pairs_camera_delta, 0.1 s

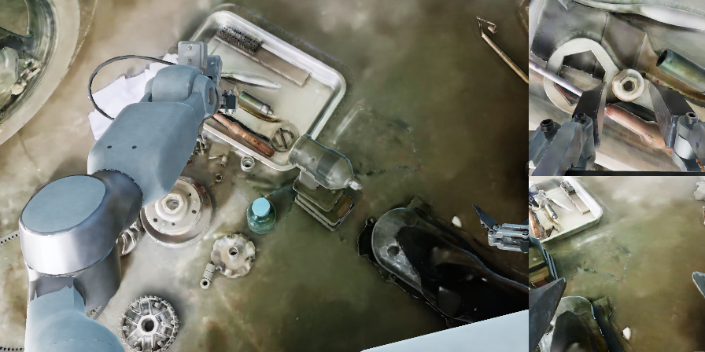R 360 21 1002, -37 -53 76, 89 -44 13, 101. L -81 -139 1263, 15 -7 99, 99 2 -14, 35. Camera 1203, 0 -29 -96

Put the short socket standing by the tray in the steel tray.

L: position x=+1 y=-1 z=-1 grip=-1
